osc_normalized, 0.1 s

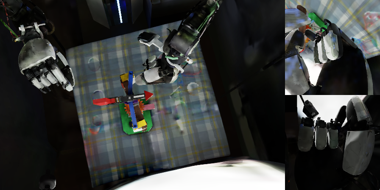R 437 -197 289, 53 79 -31, -62 10 -78, 4, tips 40 88 68, 40 58 73, 22 77 8, 37 76 -6, 51 75 -20. L 433 -7 134, 56 -75 -35, -13 33 -93, 4, tips 44 -83 64, 42 -51 66, 27 -70 9, 41 -69 -5, 55 -66 -17. Camera 666 -52 1104, -19 5 -98, 23 97 0

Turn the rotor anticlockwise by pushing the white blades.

[0.000, 0.000, 0.000, 0.000, 0.000, 0.000, 0.96, 0.000, 0.000, 0.000, 0.000, 0.000, 0.000, 0.000, 0.000, 0.000, 0.000, 0.000, 0.000, 0.000, 0.000, 0.000, -0.012, -0.012, -0.001, 0.004, 0.002, 0.023, 0.96, 0.000, 0.000, 0.000, 0.000, 0.000, 0.000, 0.000, 0.000, 0.000, 0.000, 0.000, 0.000, 0.000, 0.000, 0.000]
